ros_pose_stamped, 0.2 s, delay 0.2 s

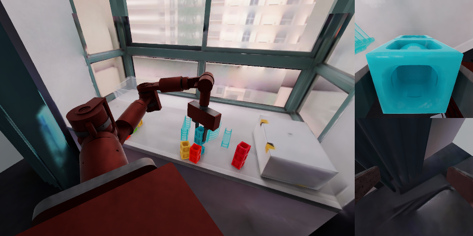R 613 -404 -99, 76 1 -65, 1 -100 0, 94. L 469 462 107, 1 0 -100, 15 -99 0, 44. Base. Head 58 33. Camera 78 45 589, 43 71 -55, 86 -52 0
right_pose: {position: {x: 0.6129, y: -0.4045, z: -0.0992}, orientation: {x: -0.908, y: -0.005, z: -0.418, w: 0.001}}
right_gripper: {position: 0.0940}
left_pose: {position: {x: 0.4688, y: 0.4620, z: 0.1069}, orientation: {x: 0.997, y: 0.074, z: 0.003, w: 0.001}}
left_gripper: {position: 0.0440}
base: {forward: 0.0000, left: 0.0000, turn_left: 0.000}
head: {pan: 1.019, tilt: 0.573}

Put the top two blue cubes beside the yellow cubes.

right_pose: {position: {x: 0.6129, y: -0.4047, z: -0.0991}, orientation: {x: -0.908, y: -0.005, z: -0.418, w: 0.001}}
left_pose: {position: {x: 0.4344, y: 0.5560, z: 0.1764}, orientation: {x: 0.990, y: 0.137, z: 0.003, w: -0.009}}
left_gripper: {position: 0.0333}
base: {forward: 0.0000, left: 0.0000, turn_left: -0.001}
head: {pan: 1.017, tilt: 0.573}
